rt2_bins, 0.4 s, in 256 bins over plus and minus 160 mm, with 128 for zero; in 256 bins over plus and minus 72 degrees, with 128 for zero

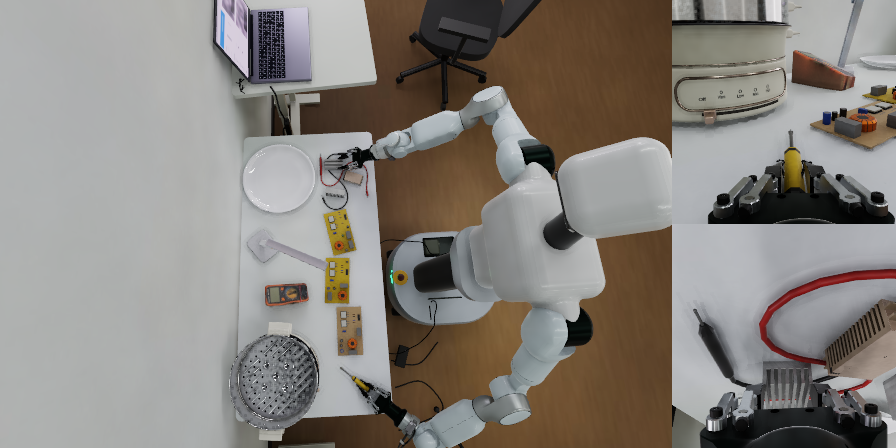R 495 -479 21, 82 -2 -57, 4 100 2, 44. L 467 430 12, 74 -63 -23, -65 -76 0, 17. Camera 544 132 1452, -1 -23 -97, -100 6 0

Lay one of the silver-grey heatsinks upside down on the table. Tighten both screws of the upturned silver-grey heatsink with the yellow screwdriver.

0 128 127 137 128 128 128 159 128 128 138 128 128 128 243
